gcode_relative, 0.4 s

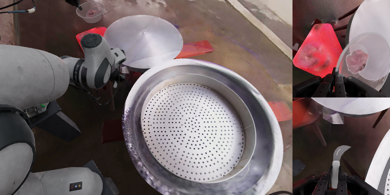R 410 6 218, 18 14 -97, 66 -75 1, 17. L 556 644 266, 23 -40 -89, 44 -77 46, 3. Camera 227 -464 902, 31 37 -88, 77 -64 0

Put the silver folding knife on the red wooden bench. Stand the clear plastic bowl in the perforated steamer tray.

T1 G91 G1 X-3.6 Y46.6 Z-10.3 A-0.4 B0.2 C-1.8 S0.0
T2 G91 G1 X0.0 Y0.7 Z-1.8 A0.1 B0.1 C-0.2 S0.5
